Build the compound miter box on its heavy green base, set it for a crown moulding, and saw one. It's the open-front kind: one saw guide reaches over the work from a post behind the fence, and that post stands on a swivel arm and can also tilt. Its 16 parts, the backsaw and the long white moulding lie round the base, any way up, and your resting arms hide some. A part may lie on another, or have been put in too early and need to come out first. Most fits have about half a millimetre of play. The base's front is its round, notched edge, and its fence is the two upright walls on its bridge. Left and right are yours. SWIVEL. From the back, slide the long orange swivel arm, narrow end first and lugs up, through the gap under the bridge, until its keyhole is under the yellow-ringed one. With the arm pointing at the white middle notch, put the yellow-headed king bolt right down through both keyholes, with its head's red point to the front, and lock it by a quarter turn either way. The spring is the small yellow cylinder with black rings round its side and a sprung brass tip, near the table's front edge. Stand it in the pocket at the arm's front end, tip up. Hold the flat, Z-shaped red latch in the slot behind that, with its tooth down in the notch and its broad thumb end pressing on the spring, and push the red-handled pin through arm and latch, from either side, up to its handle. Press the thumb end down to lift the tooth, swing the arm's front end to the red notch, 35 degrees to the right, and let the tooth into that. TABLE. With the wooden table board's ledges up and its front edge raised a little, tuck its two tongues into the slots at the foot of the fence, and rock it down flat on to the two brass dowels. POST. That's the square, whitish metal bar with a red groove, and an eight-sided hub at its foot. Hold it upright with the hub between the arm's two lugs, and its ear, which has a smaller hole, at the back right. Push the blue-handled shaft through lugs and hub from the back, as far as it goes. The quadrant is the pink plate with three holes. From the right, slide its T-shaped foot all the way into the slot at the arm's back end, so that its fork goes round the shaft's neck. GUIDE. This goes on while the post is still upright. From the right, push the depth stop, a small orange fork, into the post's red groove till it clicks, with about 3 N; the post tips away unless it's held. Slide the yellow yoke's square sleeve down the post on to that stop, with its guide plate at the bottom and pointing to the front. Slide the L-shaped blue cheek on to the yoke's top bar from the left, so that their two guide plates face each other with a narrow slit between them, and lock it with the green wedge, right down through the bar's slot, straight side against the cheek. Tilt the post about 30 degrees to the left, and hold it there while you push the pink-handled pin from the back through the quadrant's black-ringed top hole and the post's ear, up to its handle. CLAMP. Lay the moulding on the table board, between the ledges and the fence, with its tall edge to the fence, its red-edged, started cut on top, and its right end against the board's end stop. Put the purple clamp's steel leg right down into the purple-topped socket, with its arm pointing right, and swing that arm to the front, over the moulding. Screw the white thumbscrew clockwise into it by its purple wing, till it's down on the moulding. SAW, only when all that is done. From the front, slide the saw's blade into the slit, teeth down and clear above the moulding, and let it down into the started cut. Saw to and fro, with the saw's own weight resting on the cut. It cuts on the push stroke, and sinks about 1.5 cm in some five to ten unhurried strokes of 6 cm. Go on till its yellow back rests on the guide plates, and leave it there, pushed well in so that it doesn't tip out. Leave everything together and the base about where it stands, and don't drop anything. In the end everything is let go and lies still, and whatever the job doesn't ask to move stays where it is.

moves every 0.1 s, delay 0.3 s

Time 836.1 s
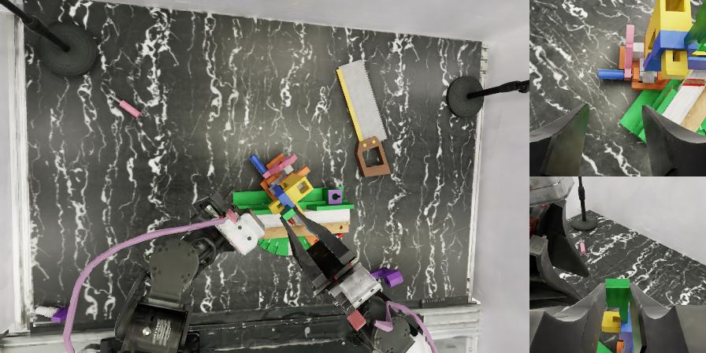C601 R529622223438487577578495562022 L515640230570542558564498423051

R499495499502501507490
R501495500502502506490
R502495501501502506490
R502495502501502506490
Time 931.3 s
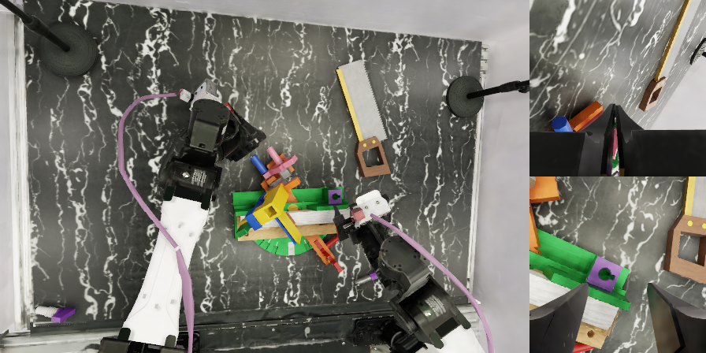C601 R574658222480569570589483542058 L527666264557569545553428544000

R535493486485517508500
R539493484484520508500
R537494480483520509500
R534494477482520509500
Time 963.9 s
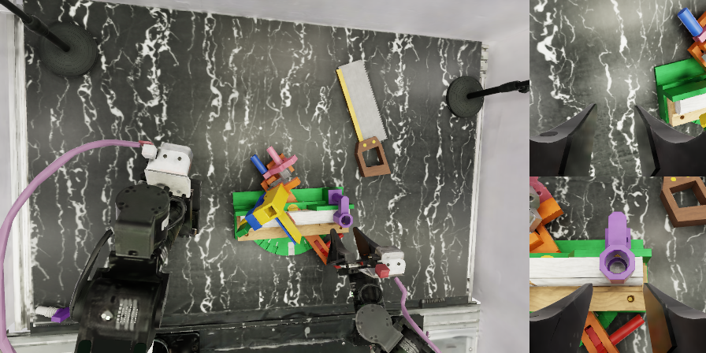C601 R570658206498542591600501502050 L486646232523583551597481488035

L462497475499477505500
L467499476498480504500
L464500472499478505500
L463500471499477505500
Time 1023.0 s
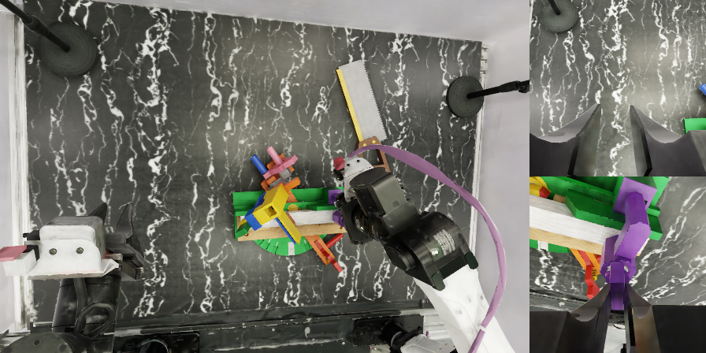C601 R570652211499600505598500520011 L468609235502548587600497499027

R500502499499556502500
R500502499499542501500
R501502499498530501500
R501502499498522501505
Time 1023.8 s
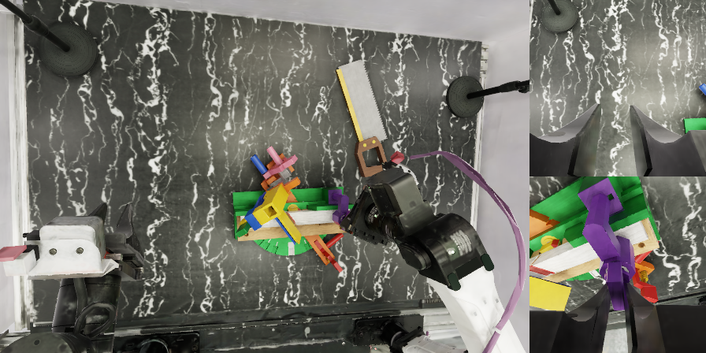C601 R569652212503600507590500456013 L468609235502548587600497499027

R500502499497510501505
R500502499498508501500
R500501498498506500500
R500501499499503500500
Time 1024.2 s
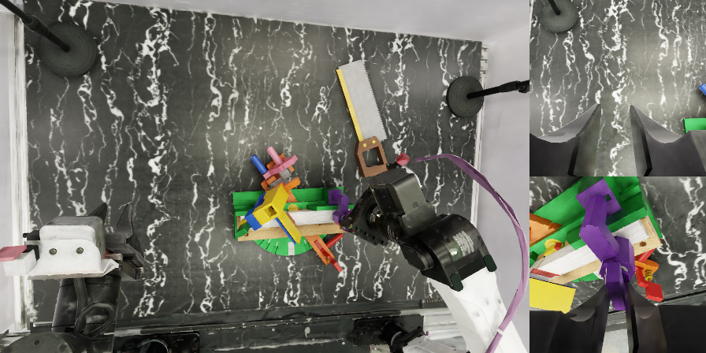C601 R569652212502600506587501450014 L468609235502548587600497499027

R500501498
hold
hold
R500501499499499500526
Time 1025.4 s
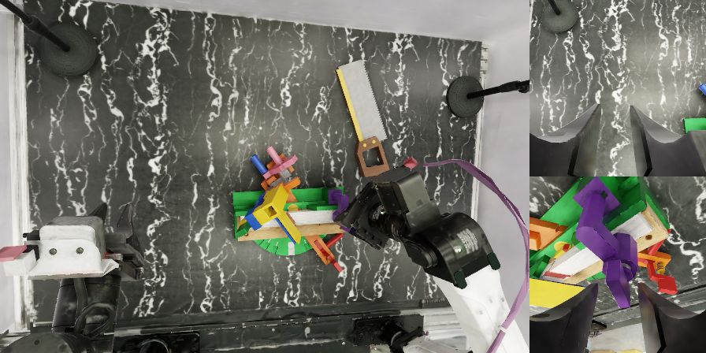C601 R568651211500600502579501439040 L468609235502548587600497499027

R504488499501492497500
R504499498499491496500
R504502500500491496500
R503502501501491497500
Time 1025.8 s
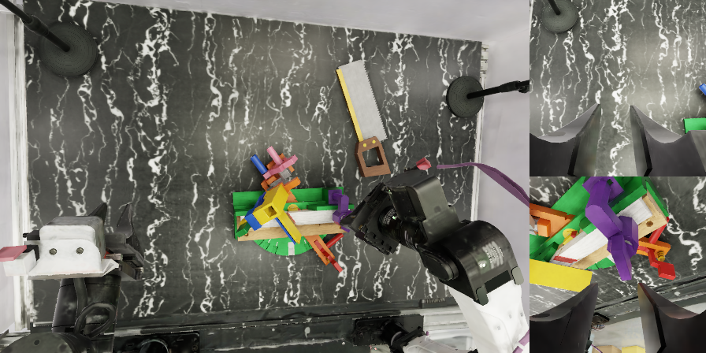C601 R568643212499600505579504439040 L468609235502548587600497499027

R502502503501491497500
R502502503501492497500
R502502503501492497500
R502503502501494497500
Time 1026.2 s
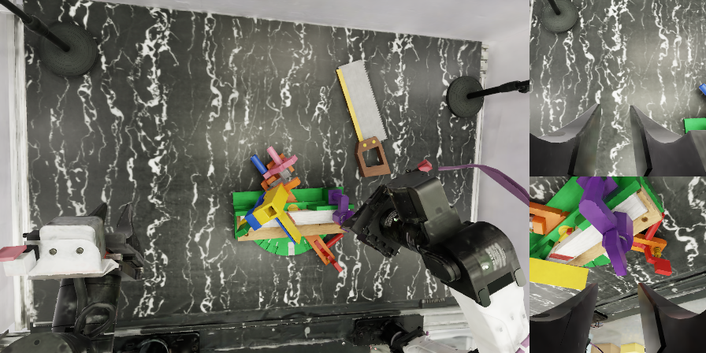C601 R569643211499600504579503439040 L468609235502548587600497499027

R502503501501496498500
R502501501
hold
hold
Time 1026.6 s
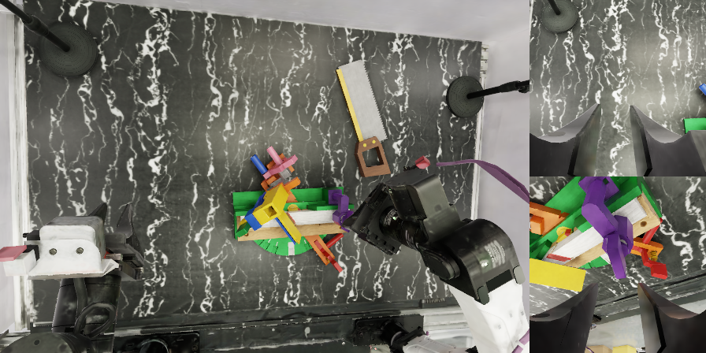C601 R569644212501600505582502443040 L468609235502548587600497499027

hold
hold
R503504506500505500500
R507507512500510500500
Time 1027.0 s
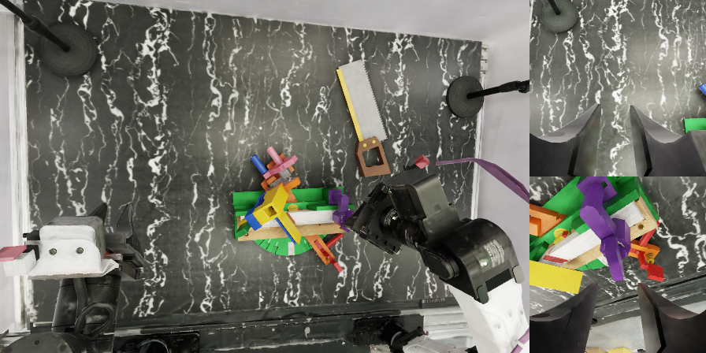C601 R570644212502600505583501444040 L468609235502548587600497499027

R513512520499516500511
R518516527499521500511
R522519532499524501508
R522518533500525501500
R522516534501526501500
R524517534502527501500
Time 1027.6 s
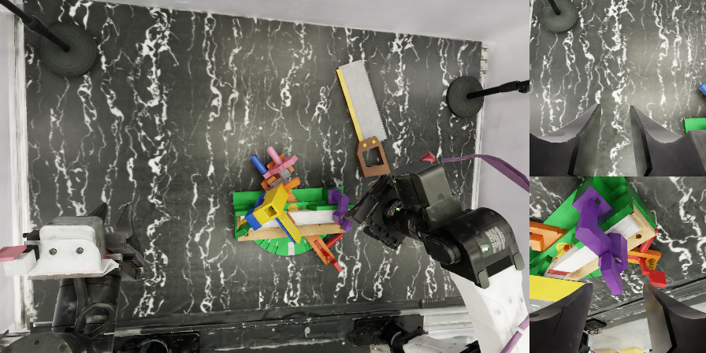C601 R575648216503600502575499433050 L468609235502548587600497499027

R527519535502529501500
R530521535502529501500
R522516527501523501500
R522519525501522501500
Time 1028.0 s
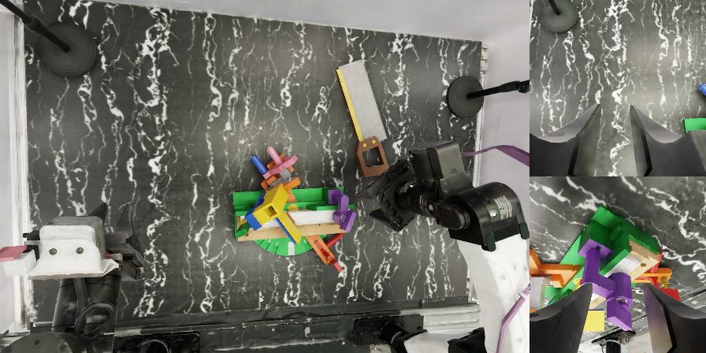C601 R583653225504600500557498418050 L468609235502548587600497499027

R521518523501521501500
R520515522501519501500
R521517519500519501500
R519517517500517501500
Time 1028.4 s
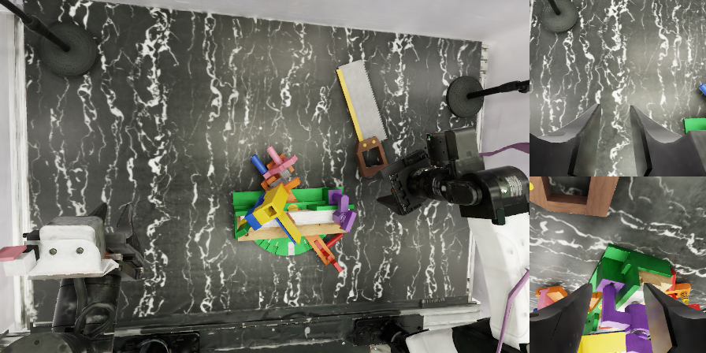C601 R590659231504600500539498408050 L468609235502548587600497499027

R515515515501515501500
R513513513501513501500
R509510509500510501500
R508512506499508501500
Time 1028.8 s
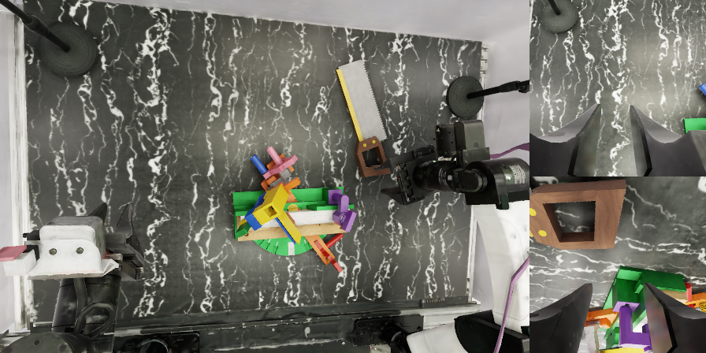C601 R597663236505600499525498403050 L468609235502548587600497499027

R507513504499507501500
R507513504499507501500
R507514503499507501500
R507515503499507501500
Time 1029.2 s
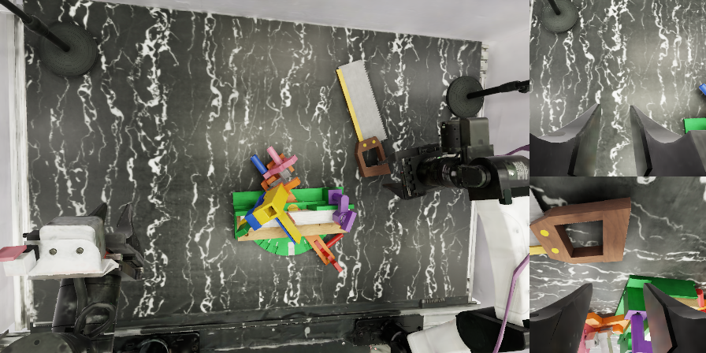C601 R599665238505600500520499402050 L468609235502548587600497499027

R507516502498507501500
R506513502498506501500
R505510501499505501500
R503508500499505501500
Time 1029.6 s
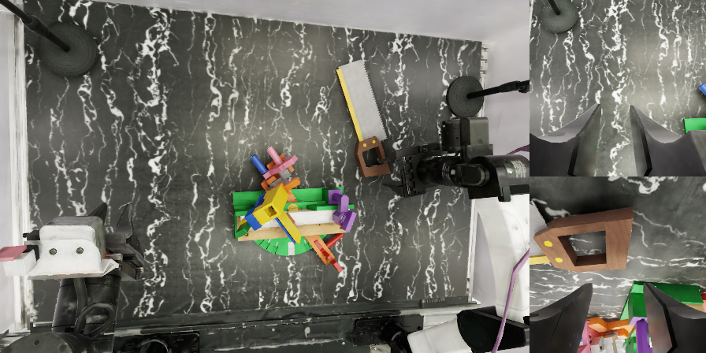C601 R600667239505600500516499401050 L468609235502548587600497499027

R502507500499504501500
R502504500499504501500
R502504500499503501500
R502504500499503501500
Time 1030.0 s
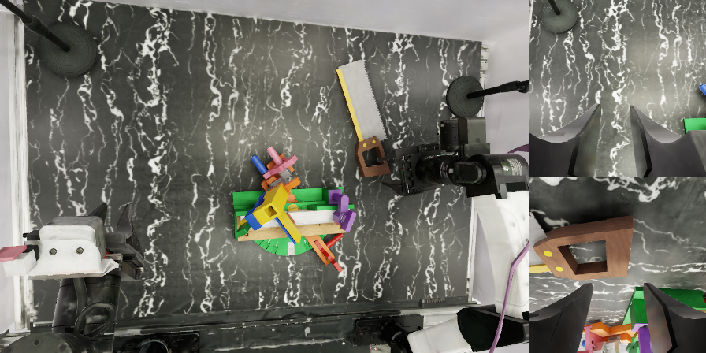C601 R601668239505600499515498401050 L468609235502548587600497499027

R501503499
R500503499
R499502499
R498502499
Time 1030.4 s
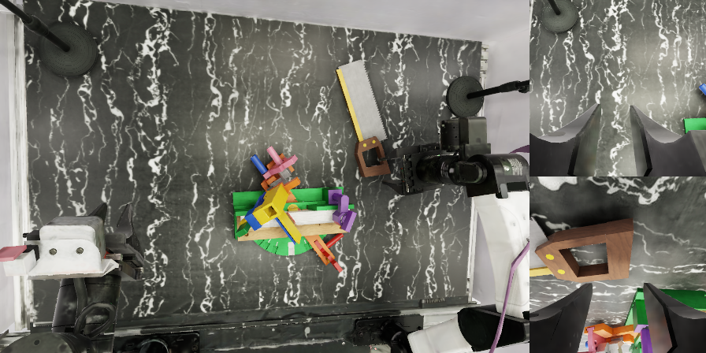C601 R602669239505600499512498401050 L468609235502548587600497499027

R498501499
hold
hold
hold
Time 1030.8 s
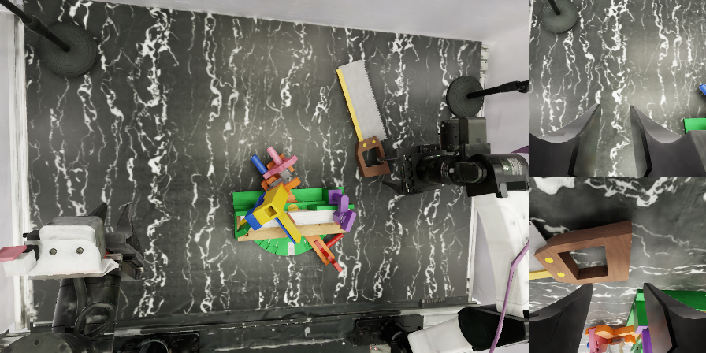C601 R602669239504600498511498401050 L468609235502548587600497499027

hold
R501507500
R501514500500500499500
R501514500
R501513501
R501510503
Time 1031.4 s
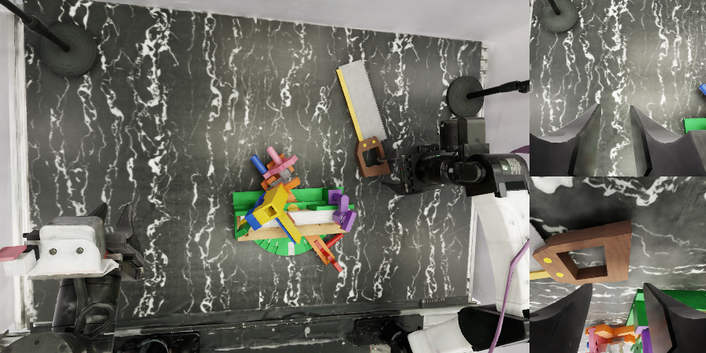C601 R602671239504600498511497401050 L468609235502548587600497499027

R501509503
R501508503
R501508503
R502508503
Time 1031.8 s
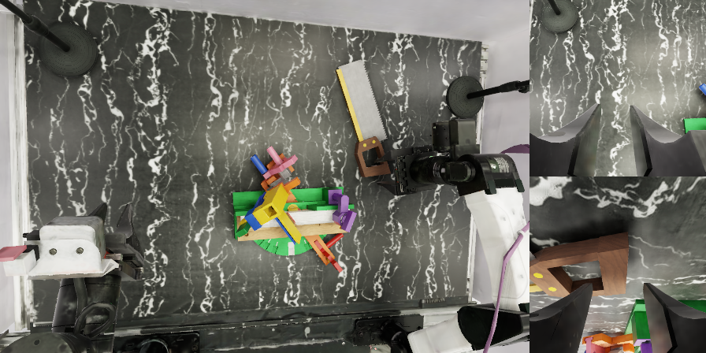C601 R602675238504600497511497401050 L468609235502548587600497499027

R501509502
R501509502
R502509501
R502508502
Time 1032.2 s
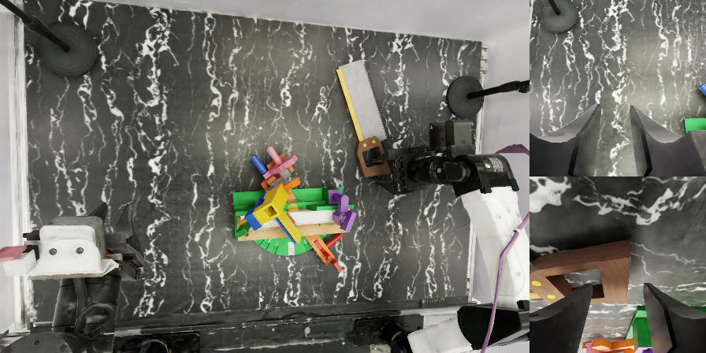C601 R602677238504600498511497401050 L468609235502548587600497499027

R502505502
R501503502
R502501501
hold
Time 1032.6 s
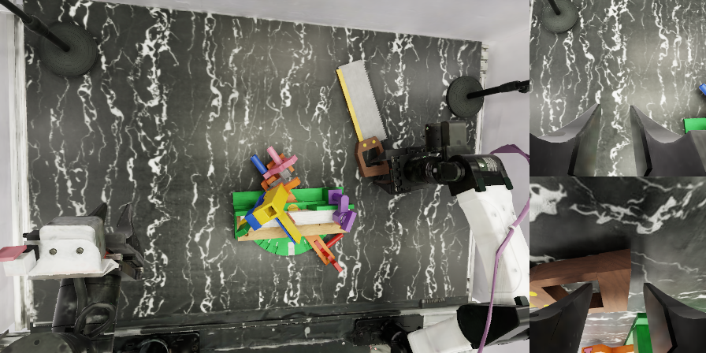C601 R602680238504600498511497401050 L468609235502548587600497499027

hold
R502500501
hold
hold
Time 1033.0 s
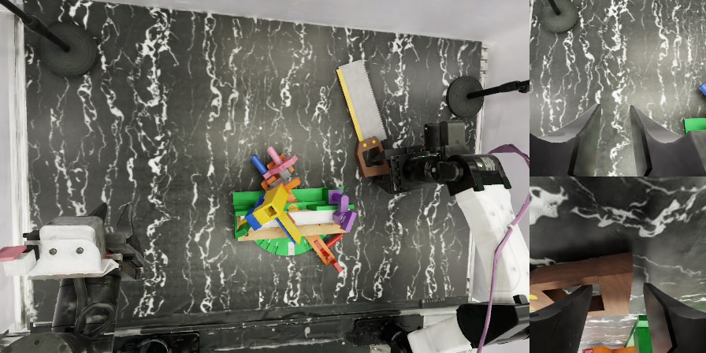C601 R602680239504600498511498401050 L468609235502548587600497499027

hold
R501499500500500499460
R501499500500500499460
R501499500500500499461
R501499500500500499477
R501499500500500499477
R501499500500500499477
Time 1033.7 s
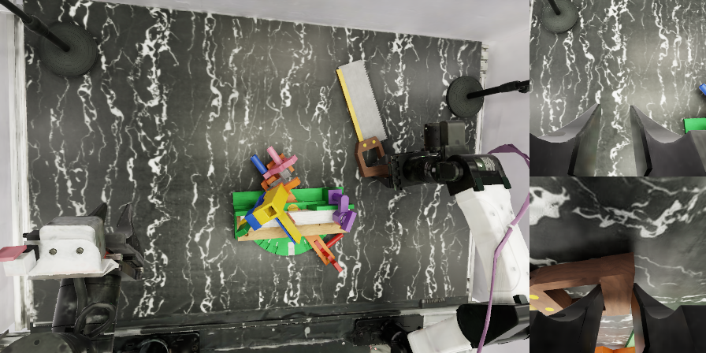C601 R602680239504600498511498401025 L468609235502548587600497499027

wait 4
R500488501 L508490501500504503500
R499477501501499500490 L517479502499508506500
R495460500502498501490 L529465500498513511512
R490444499504498504490 L537458497497517515512
R482436497507496507490 L535468491495517517509
R477430497510495510490 L529480486493515517500
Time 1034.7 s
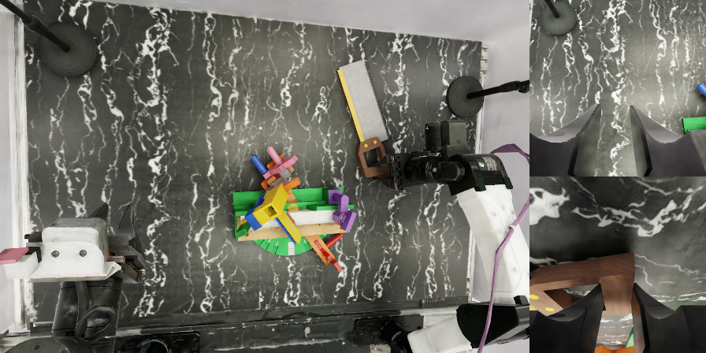C601 R603678238506600496511496401025 L472603236506547588600500493030

R473427497513494512490 L521492485492513517500
R467423496516492514490 L519496484493512517500
R467434502517492514490 L511501488494508513500
R463435500518491517490 L512499487495509513500
